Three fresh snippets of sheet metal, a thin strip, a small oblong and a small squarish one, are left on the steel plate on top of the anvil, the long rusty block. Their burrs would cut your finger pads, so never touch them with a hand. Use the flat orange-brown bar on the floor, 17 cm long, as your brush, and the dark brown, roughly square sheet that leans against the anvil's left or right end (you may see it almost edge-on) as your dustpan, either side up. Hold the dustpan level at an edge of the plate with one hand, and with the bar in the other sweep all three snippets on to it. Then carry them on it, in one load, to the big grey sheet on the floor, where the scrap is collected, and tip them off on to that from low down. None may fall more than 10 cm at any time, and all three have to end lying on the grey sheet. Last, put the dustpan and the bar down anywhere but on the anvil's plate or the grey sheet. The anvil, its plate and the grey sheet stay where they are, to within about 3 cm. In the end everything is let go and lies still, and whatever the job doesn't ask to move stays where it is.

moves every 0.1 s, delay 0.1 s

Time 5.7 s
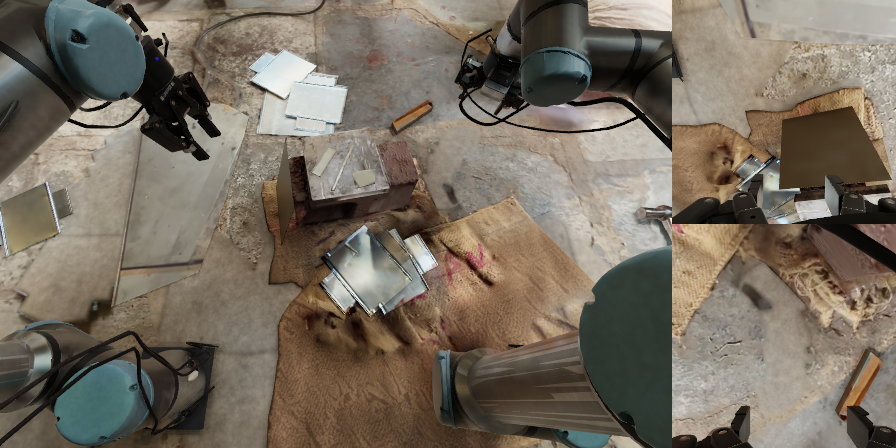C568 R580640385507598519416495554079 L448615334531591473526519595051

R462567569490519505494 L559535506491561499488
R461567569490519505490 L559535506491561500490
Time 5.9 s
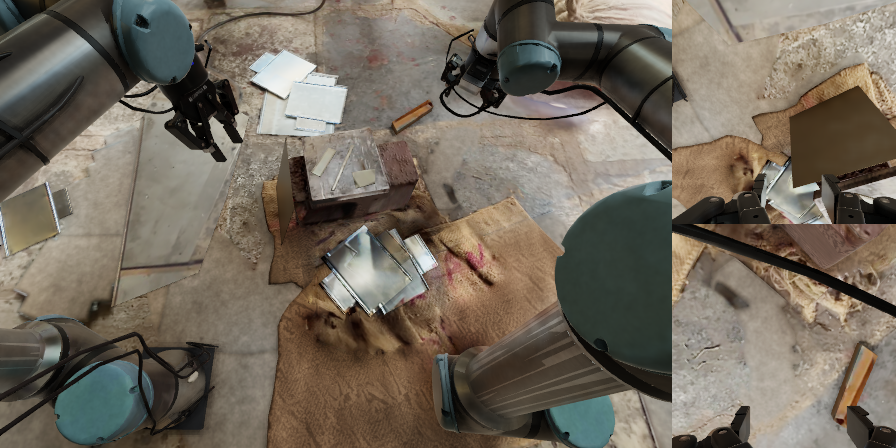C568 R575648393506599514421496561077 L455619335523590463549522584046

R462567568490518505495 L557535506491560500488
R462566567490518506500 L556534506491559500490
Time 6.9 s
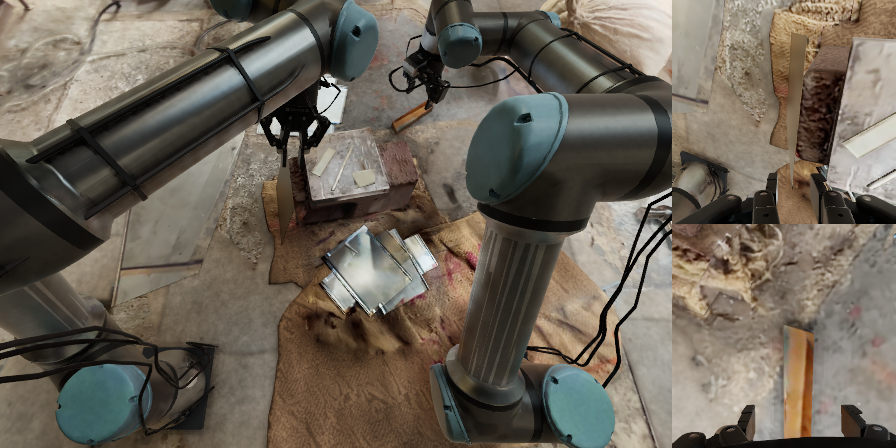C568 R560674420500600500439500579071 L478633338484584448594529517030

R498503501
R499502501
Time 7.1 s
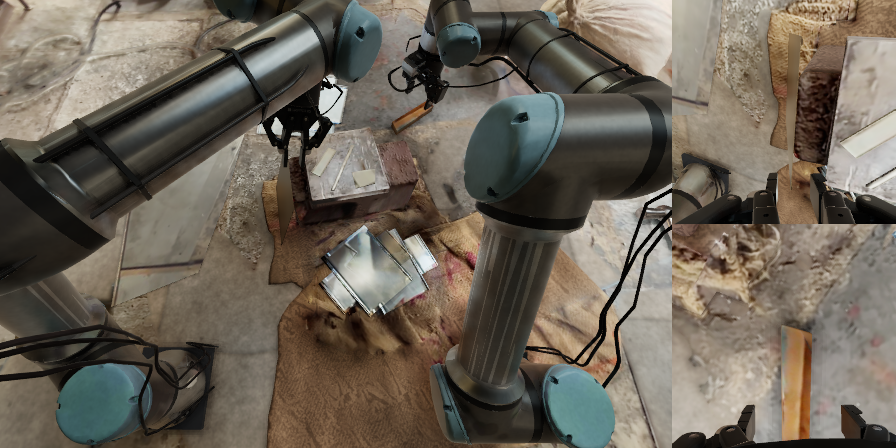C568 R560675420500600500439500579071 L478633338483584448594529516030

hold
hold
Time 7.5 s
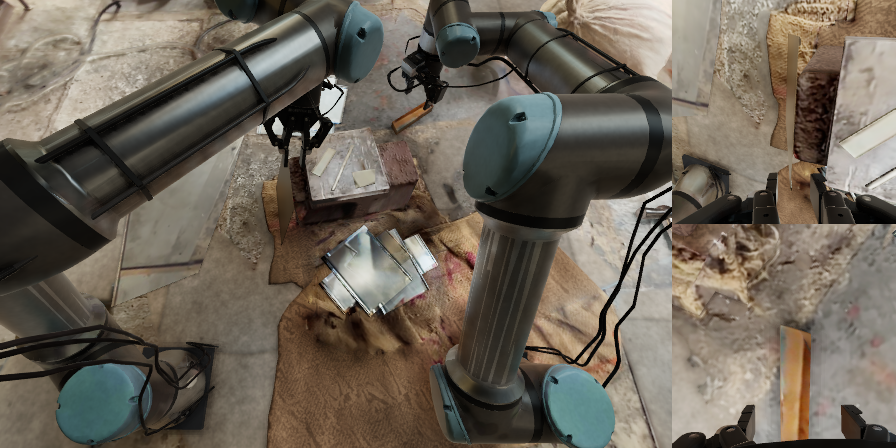C568 R560675421500600499439500579071 L478633338483584448594529516030

hold
R500503500 L499503500
R500506500 L498507500
R501515500501501500494 L495515501499500500493
R501523500501501500494 L492523501499500500493
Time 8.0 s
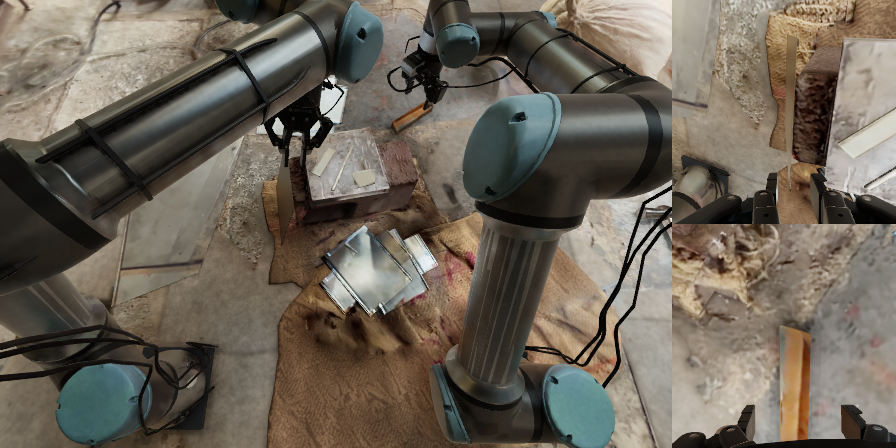C568 R560676421500600500439500579071 L479634338483584448594529516030

R502530500501501500491 L490528501499500500490
R502535501 L489531501499500500490
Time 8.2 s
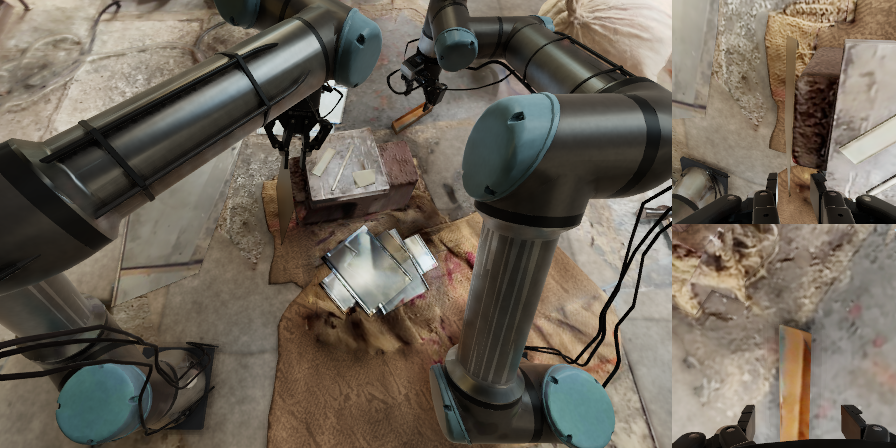C568 R560679421500600500439500579069 L478637338483584448595529516025

R502534501500500500494 L490530500500500500495
R502533501 L490528500
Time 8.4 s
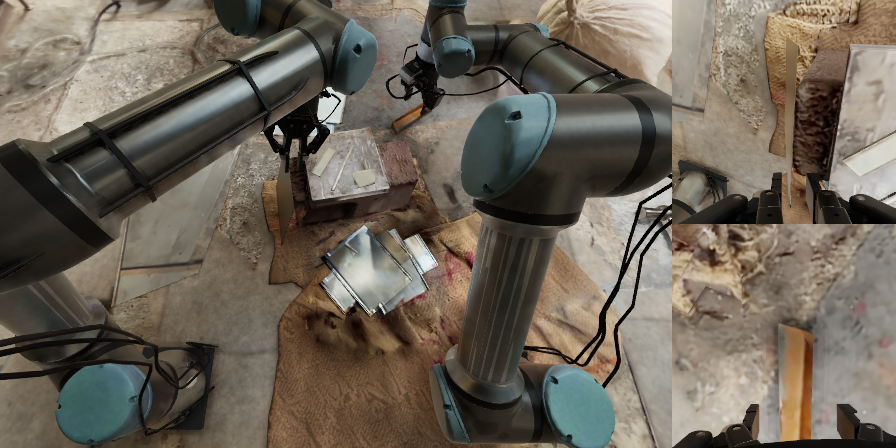C568 R560683421500600500439500579064 L477640338483584448595529516021

R502528500 L491525499
R502524500 L492523499
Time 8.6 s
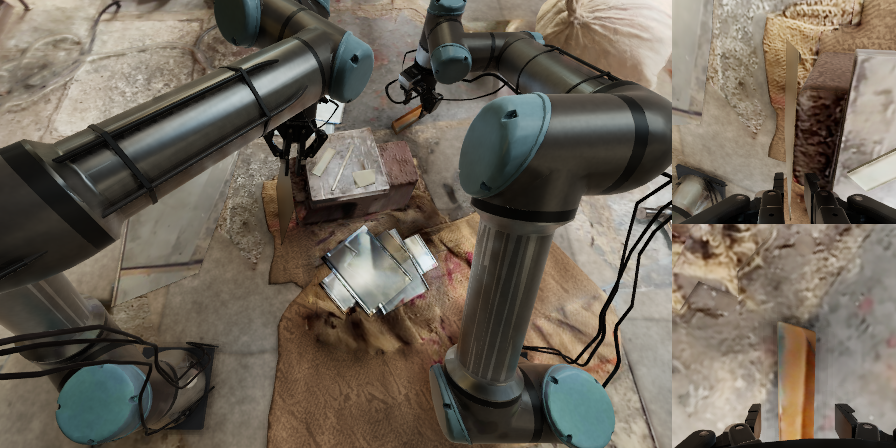C568 R560687421500600500439500579062 L476643338483584448595528516020

R501518500 L493518499
R501514500 L494514499
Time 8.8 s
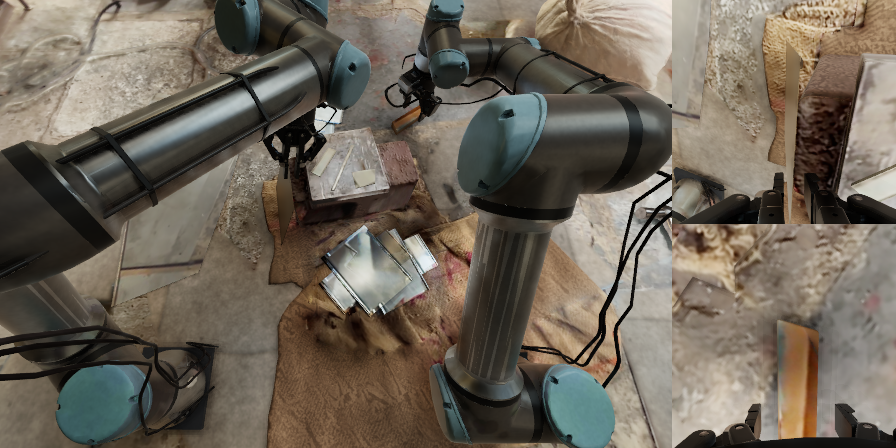C568 R560689421500600500439500579062 L475646338483584448595528516020

R501509500500500500460 L496509499499500500480
R501505500500500500460 L497506499499500500480
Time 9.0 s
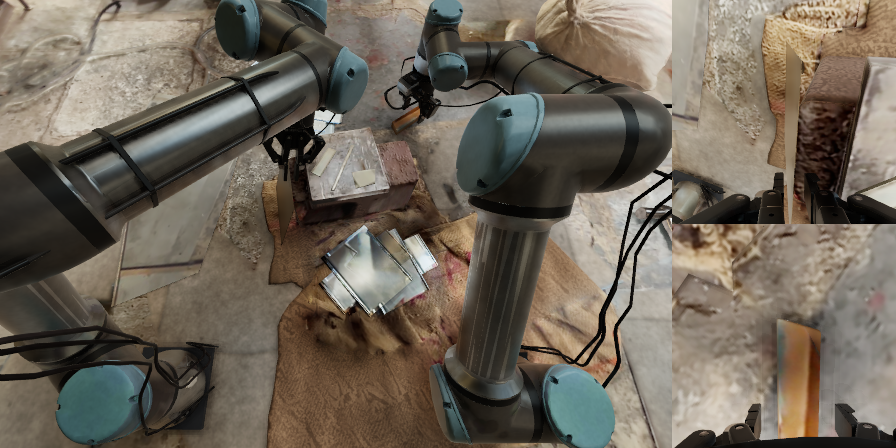C568 R560691421500600500439500579062 L474647338483584448595528516020

R501503499500500500460 L498503500499500500480
L498502500
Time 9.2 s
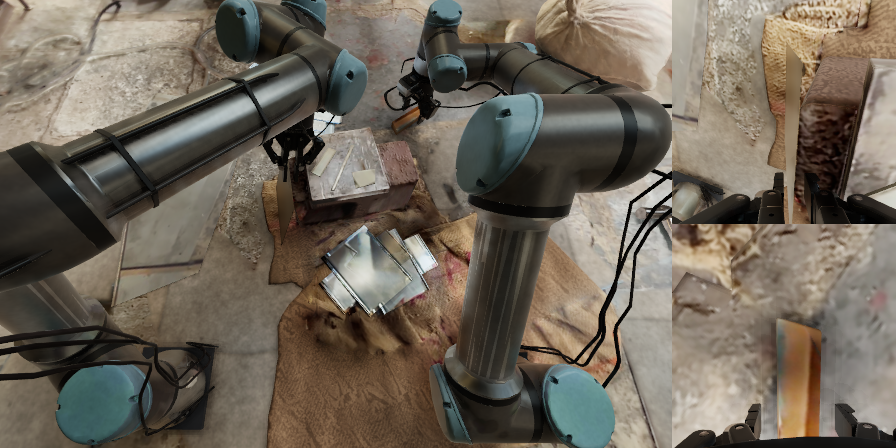C568 R560691421500600500439500579053 L474648338483584448595528515010

R501501499500500500460 L498501500500500500491
R501500500500500500463
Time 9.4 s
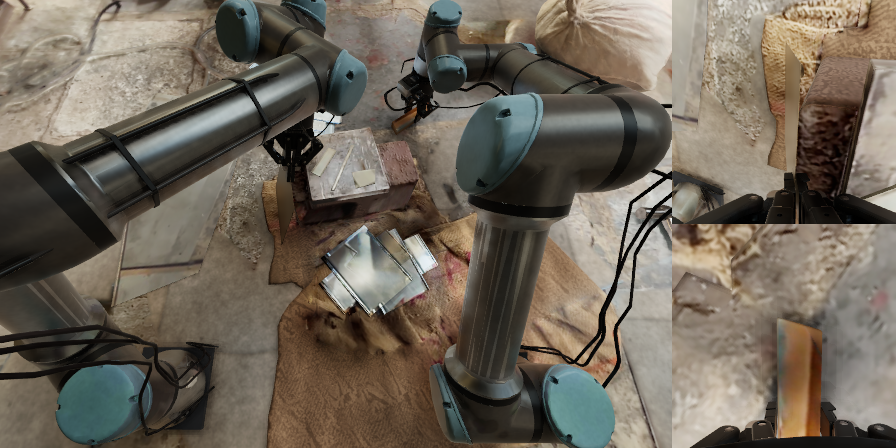C568 R560691421500600500439500579034 L474648338483584448595528515004

R501500500500500500466
R501500500500500500466
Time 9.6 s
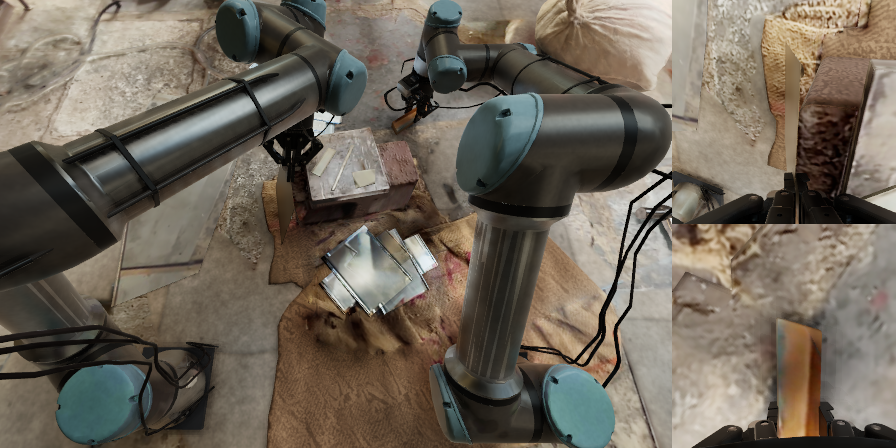C568 R560691421500600500439500579034 L474648338483584448595528515004

R501500500500500500466
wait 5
R501495499 L496497499
R501491499 L494494498
R500478499 L485486498500500495496
R500465498 L476478498501499490496
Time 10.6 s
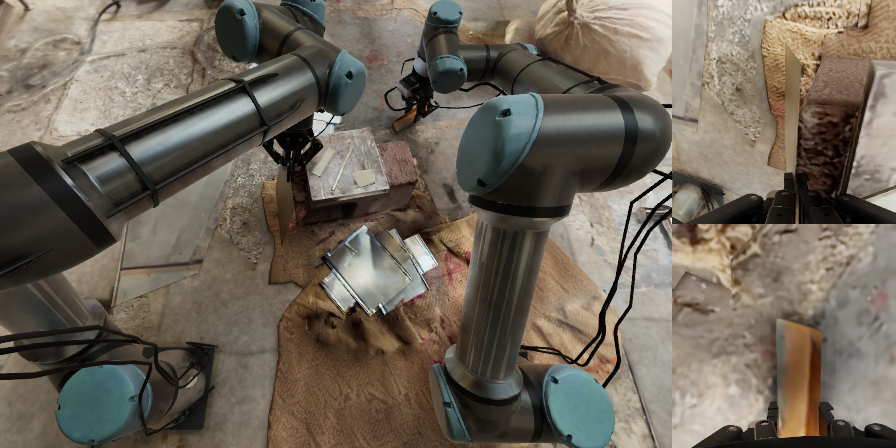C568 R560691421500600500439500579034 L473648338483584448595528515004

R497447494500495500490 L464469498503499479496
R494434488501490500490 L453464499505498470496
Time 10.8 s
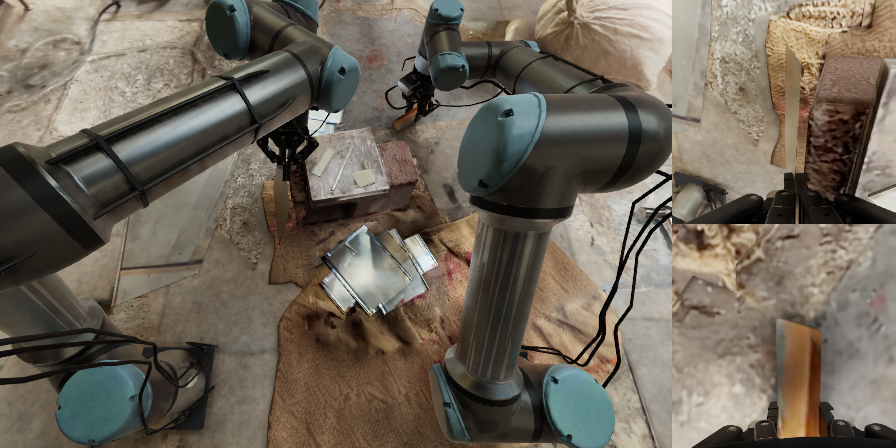C568 R560687420500600500439500579034 L470645338488585448596524516004

R489422477501482500490 L443462498507498462496
R484414468501475500490 L436462496508497456496
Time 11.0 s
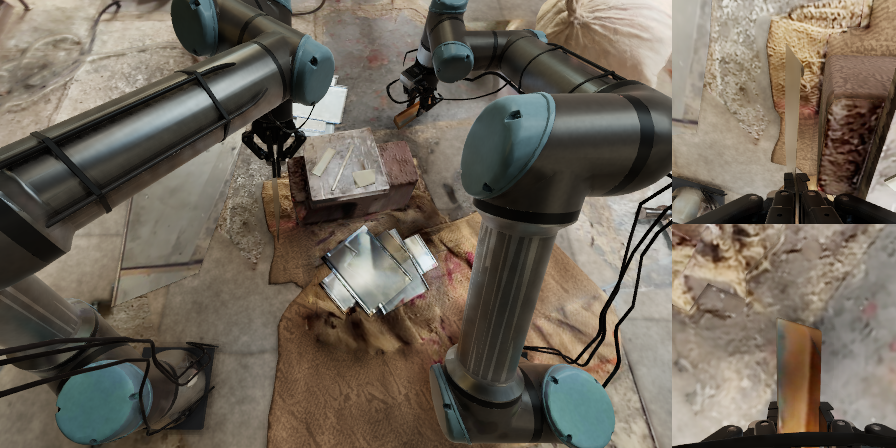C568 R559677418500600500433500574034 L463640338503587451598506517004

R480409459500470500490 L432465494509498453496
R478406454500466500490 L430468491509498450496
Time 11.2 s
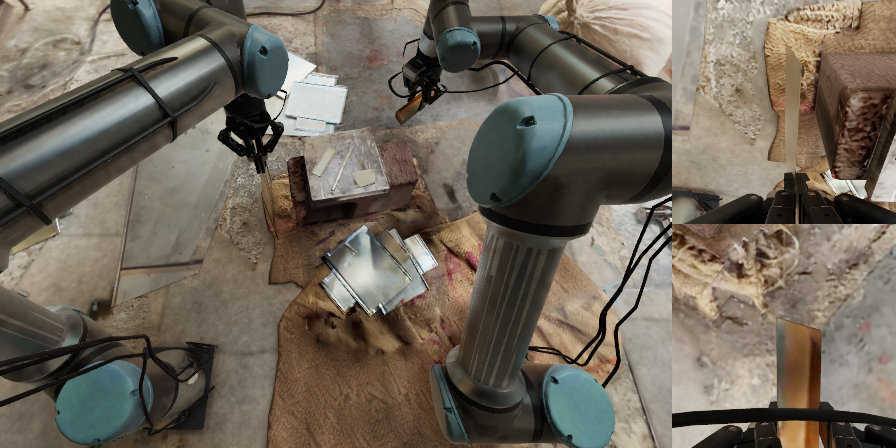C568 R557666413500600500425500566034 L455635337521586453597486518004

R476405450500464500490 L431473490510499449496
R475406448500463500490 L432477488511499449496
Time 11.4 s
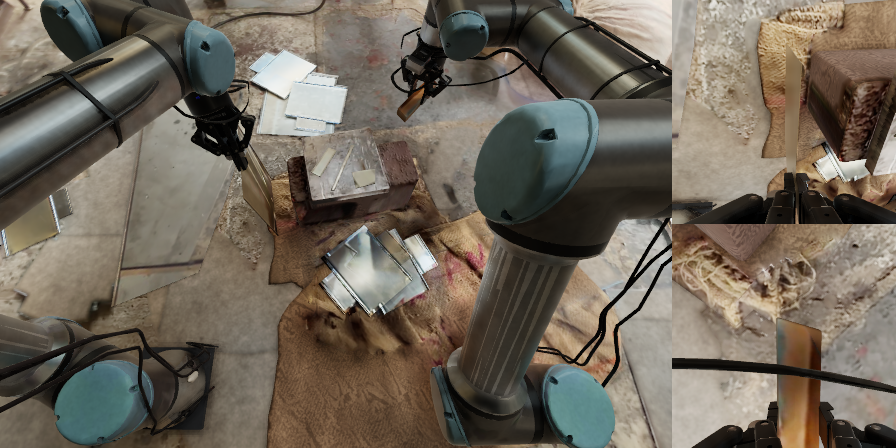C568 R555658409500600500418500557034 L448633337534583456594471518004

R474416443500465500490 L438483489511499450496
R472427439500466500490 L443488489511499451496
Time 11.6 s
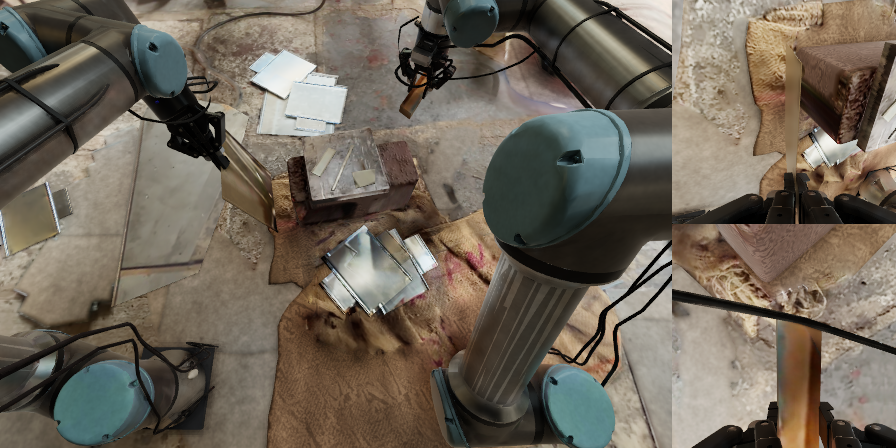C568 R551645401500600499409500541034 L438630335555573460583446516004

R469447433501469500490 L452494491510499453496
R466464427501472500490 L460497492509498455496
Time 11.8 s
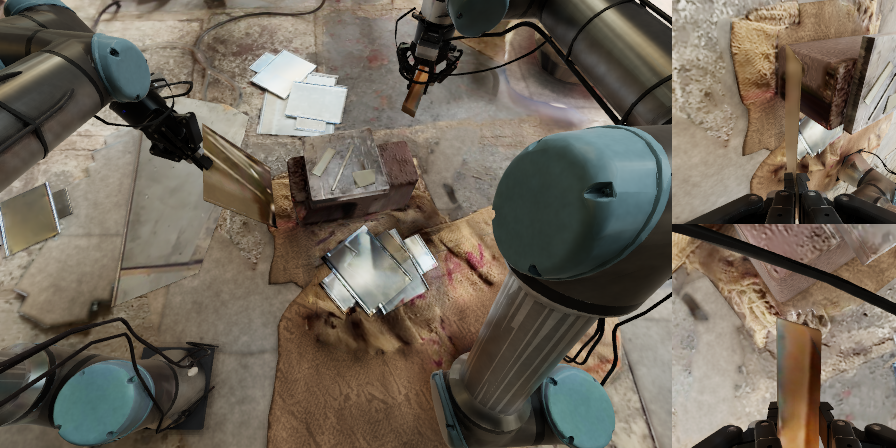C568 R549639396500600499405500531034 L434629334565565462574434514004

R464478422501474500490 L468503494509498457496
R463488419500476500490 L474505496508498458496
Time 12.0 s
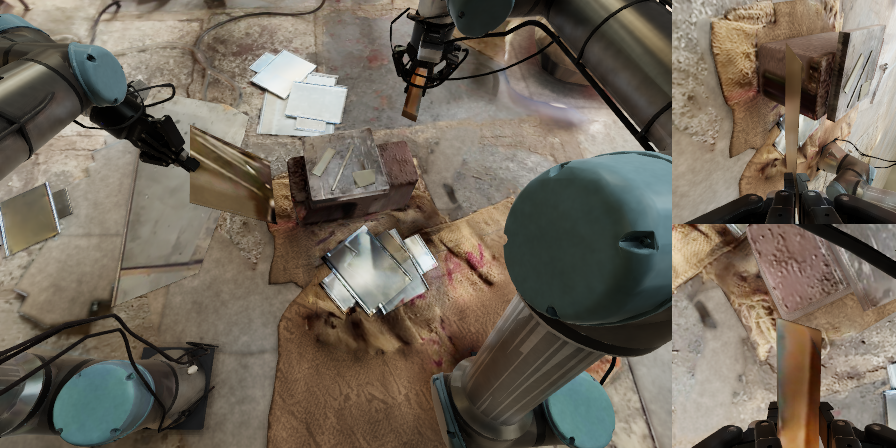C568 R545636387500600500402500520034 L429629333577553464560421511004

R462494417500477500490 L482509498508498460496
R462497417500477500490 L489512499507498462496
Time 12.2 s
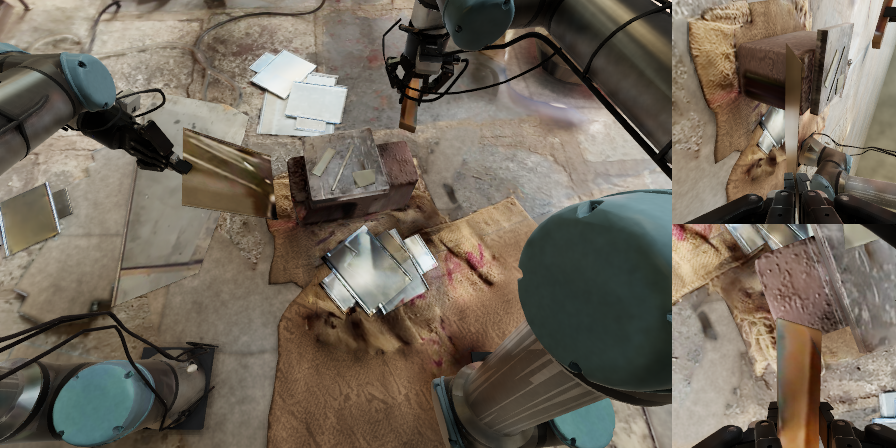C568 R540635377500600499401500510034 L426630332585540465546411509004

R464501420501478500490 L500516502507498465496
R466503424501479500490 L510519504506498467496
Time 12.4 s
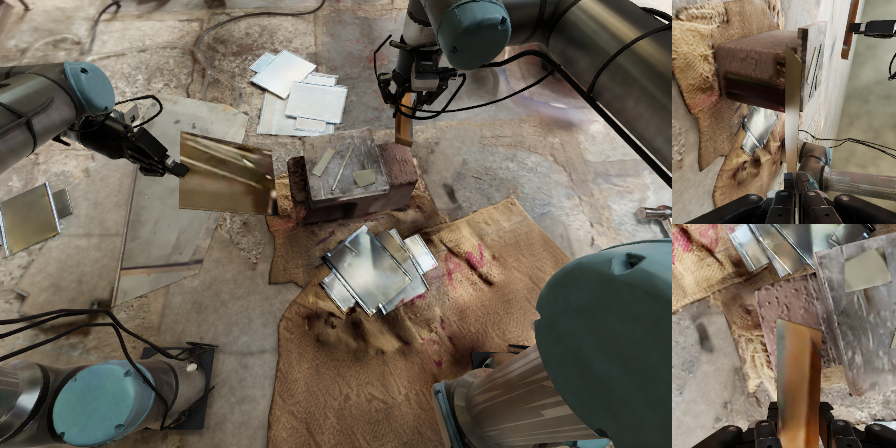C568 R536635367500600499400500501034 L425632332590527467531405506004

R472508438501483500490 L518521506506499472496
R478512451501487500490 L524521507505499475496
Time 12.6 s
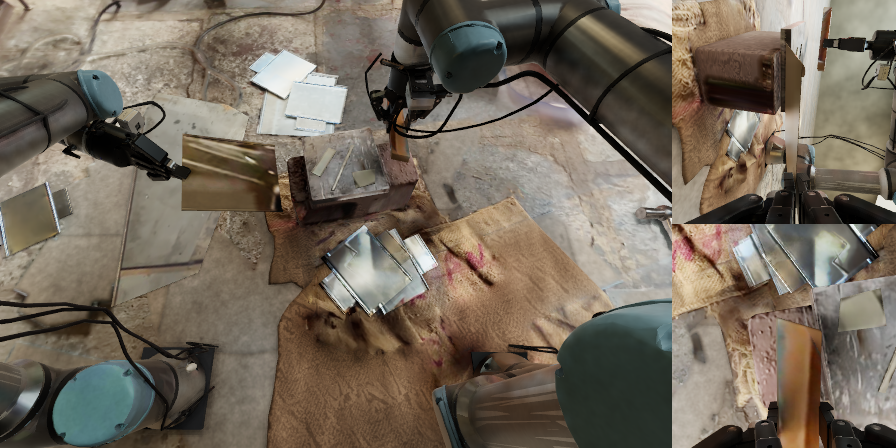C568 R532636358500600500400500492034 L426634332593516467518402504004

R485513468500491500490 L523518506504499481496
R491513481500495500490 L521515505503499486496
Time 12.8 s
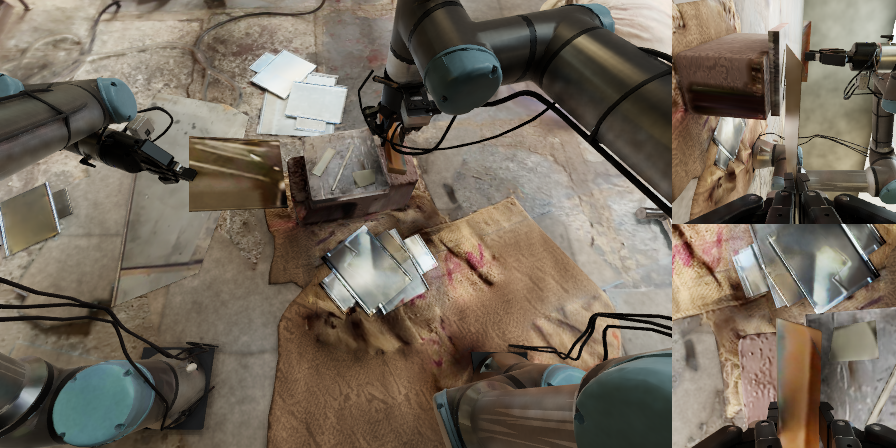C568 R529637353500600500401500487034 L429637333594507468508400501004

R495508490 L514510503502499491496
R498504495 L509506502501499495496
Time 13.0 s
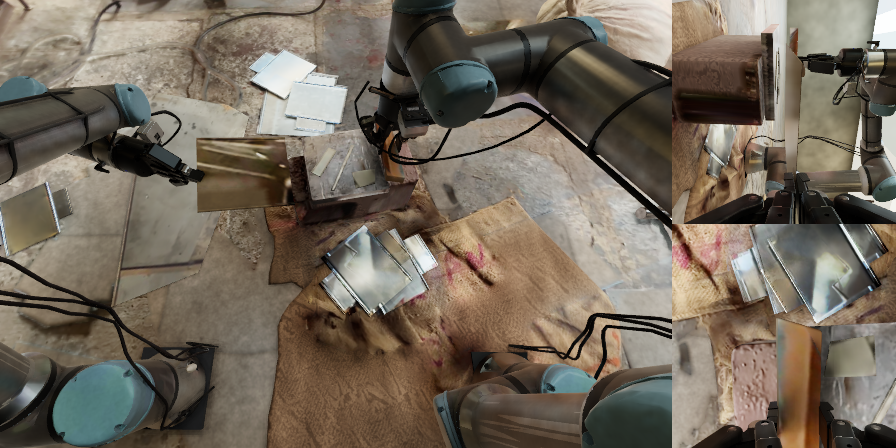C568 R529639351500600499401500486034 L432638333595502468503400500004

R499501497 L505503501
L503501501
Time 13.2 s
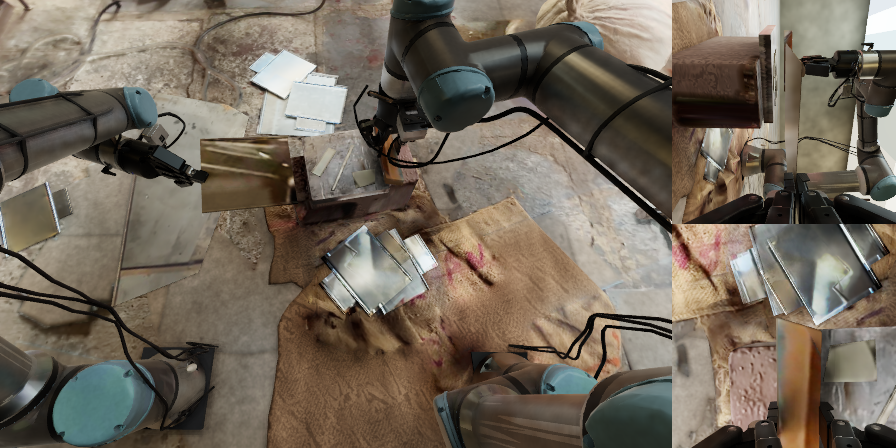C568 R528640351500600499401500485034 L433639333595501469501400500004

R499498499
R499498500
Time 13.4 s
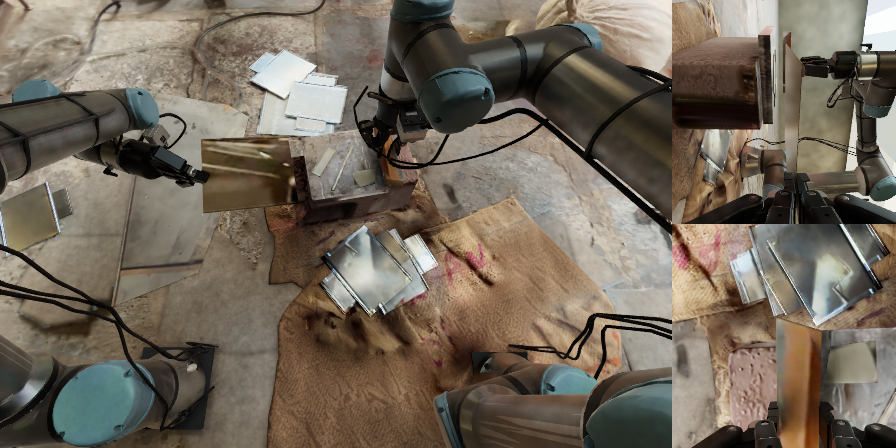C568 R528640350500600499401500485034 L433639334595500469500400500004

hold
hold
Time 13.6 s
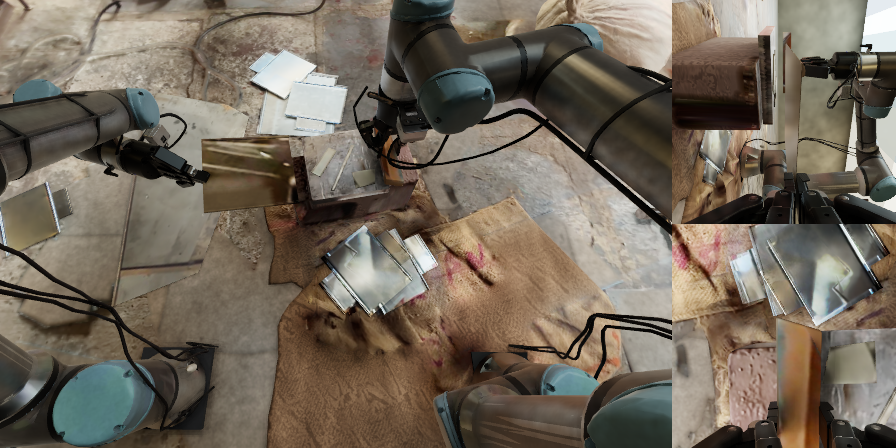C568 R528640350500600499401500485034 L433639334595500469500400500004

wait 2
R500500500 L500502501
R500501499 L501503501
R501504498501499500490 L504508502
R501507497 L506512503
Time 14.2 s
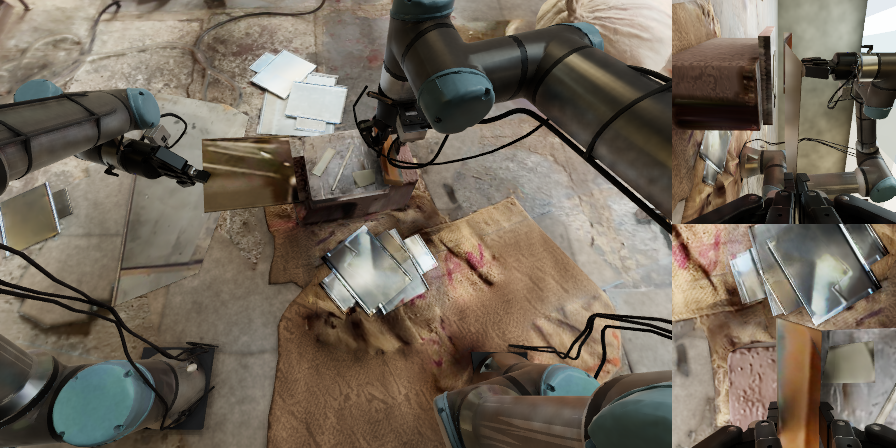C568 R528639350500600500401500485034 L433639334595500469500400500004

R501510496 L509516504
R501511495500498499490 L511519504500501500496
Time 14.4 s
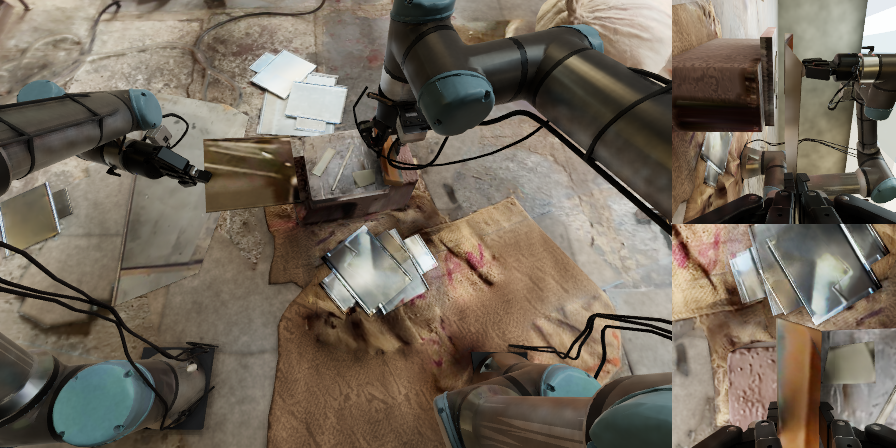C568 R528640350500600500401500485034 L434641334595500469500400500004

R501511496 L511518504
R500511496 L512517503
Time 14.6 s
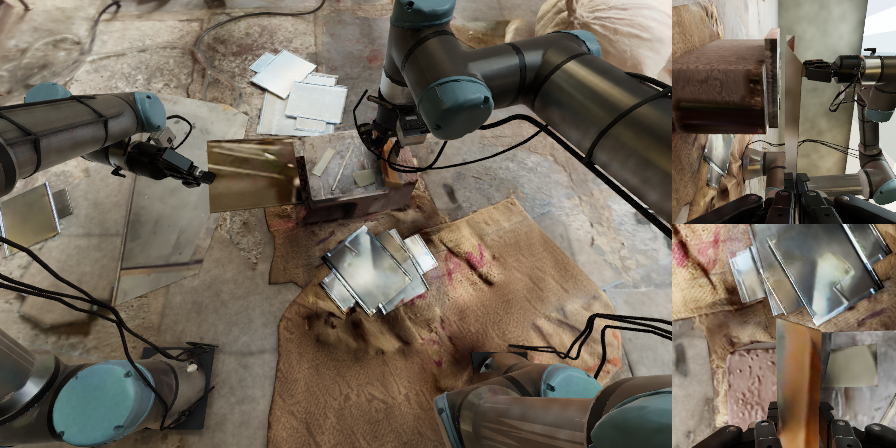C568 R528641350500600501401500484034 L435643335595500469500400500004

R500509497 L511512503
R500508498 L510509502
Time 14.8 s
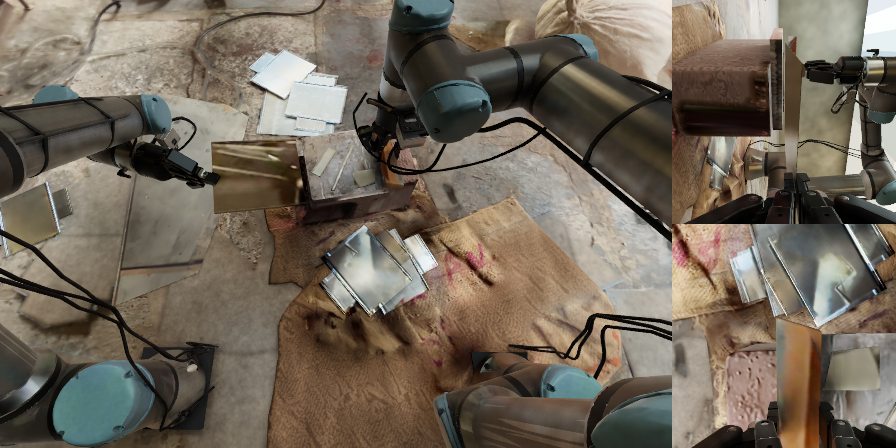C568 R528642349500600501401500483034 L437645336595500468500400499004

R501507499 L507505501
R501506499 L505503500
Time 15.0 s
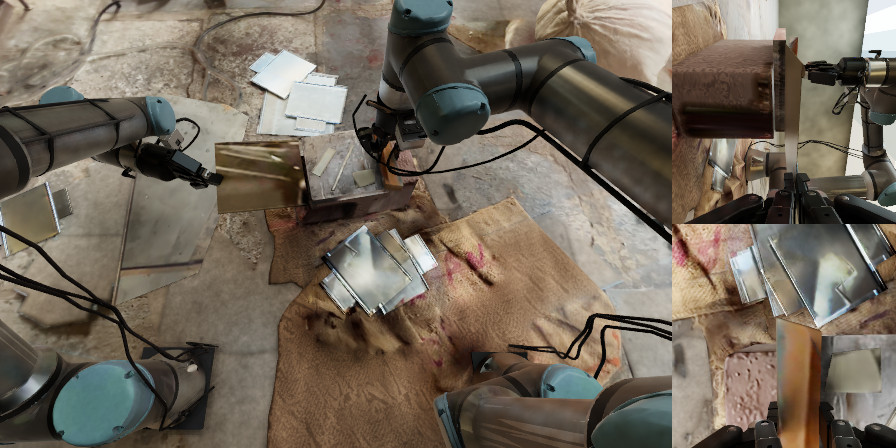C568 R528643349500600501401500483034 L438646336595500468500400499004

R501505499 L503502500
R501504499 L502502499
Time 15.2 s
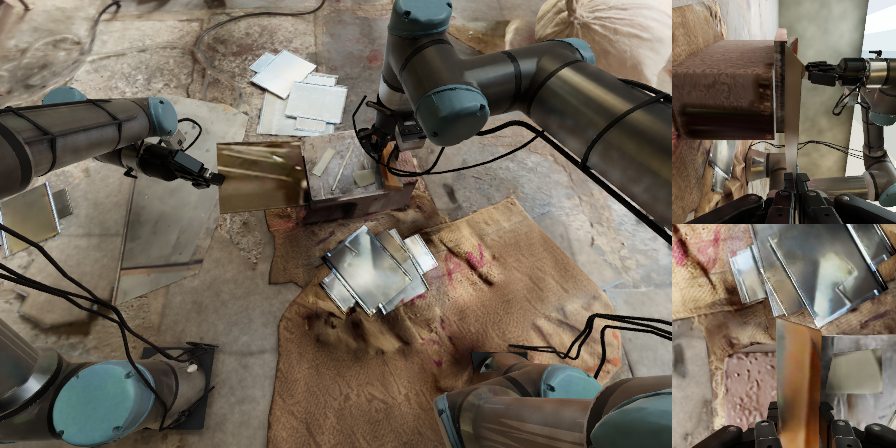C568 R528643349500600501401500483034 L439646336595500468500400499004

R501504499
R501503500
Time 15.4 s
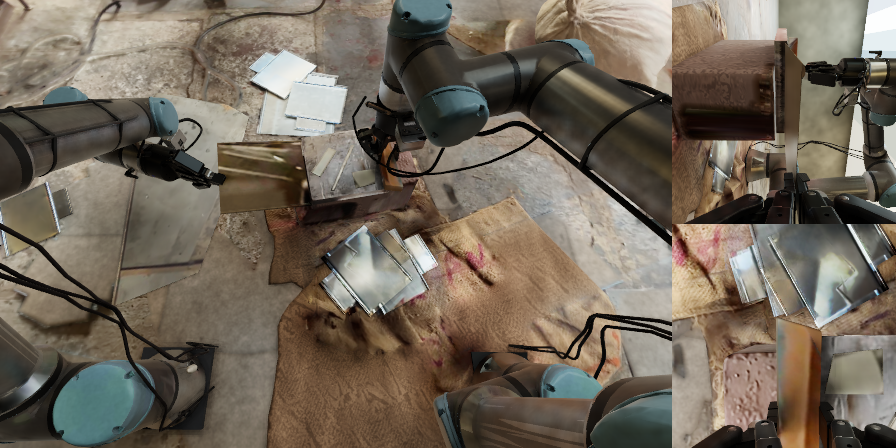C568 R528643349500600501401500483034 L439646336595500468500400500004

R500502500
hold
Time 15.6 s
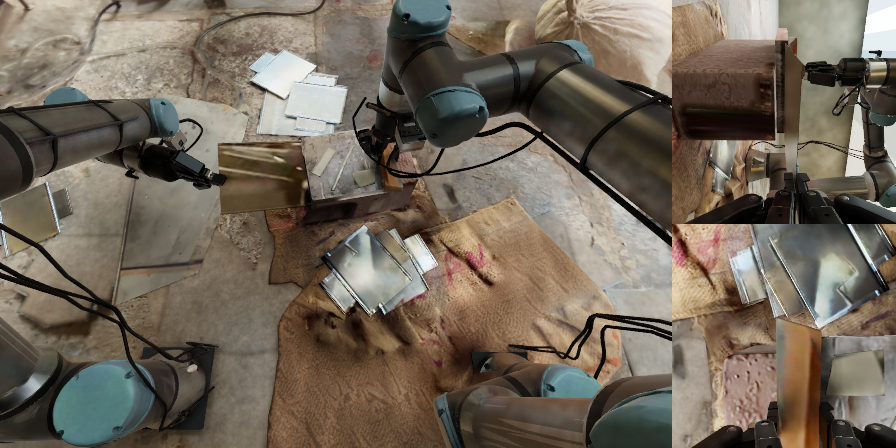C568 R528644349500600500401500483034 L439646336595500468500400500004

hold
hold
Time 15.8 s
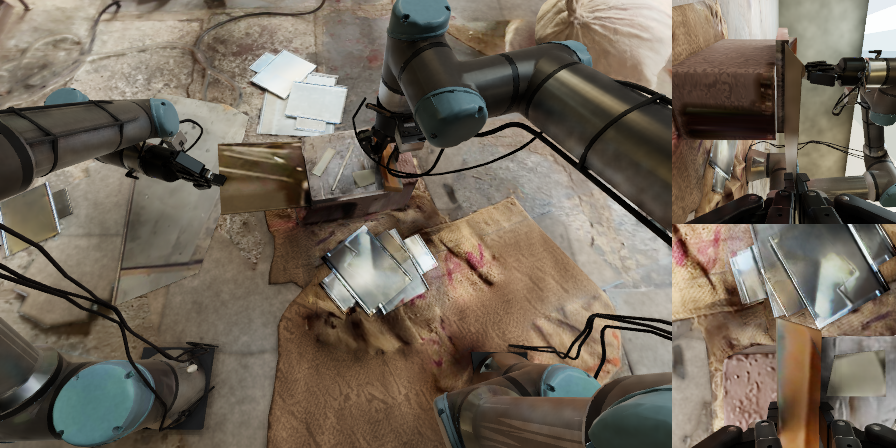C568 R528644349501600500401501483034 L439646336595500468500400500004

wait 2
R499499500 L500499501
R497499500501499501490
R494500499
R490500498
R484500497
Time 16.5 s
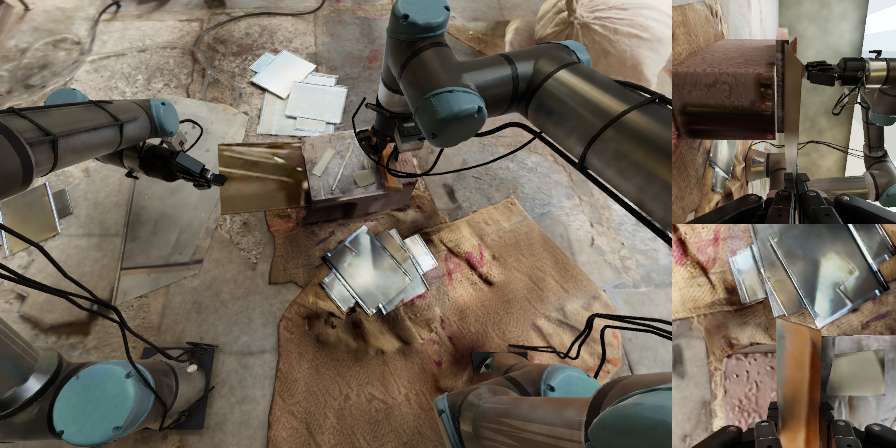C568 R527644349500600501402500482034 L439646336595500468500400500004

R480500496 L500499500
R476500495
